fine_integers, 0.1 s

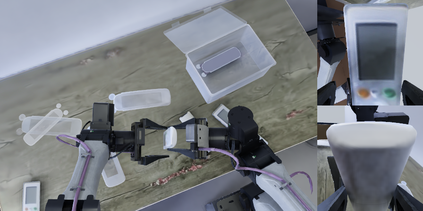R 228 -65 226, 41 89 -20, 91 -38 18, 51. L 236 -45 177, -32 -91 -24, 91 -37 18, 70. Camera 72 38 1047, 29 -12 -95, -37 -93 0
22774,-6478,22572,-16282,-12716,-15009,5074,23629,-4536,17739,17293,9951,-11821,7034

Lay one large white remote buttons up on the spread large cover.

22776,-6495,22652,-16289,-12712,-14998,4778,24235,-4793,17843,17262,9845,-11598,6910
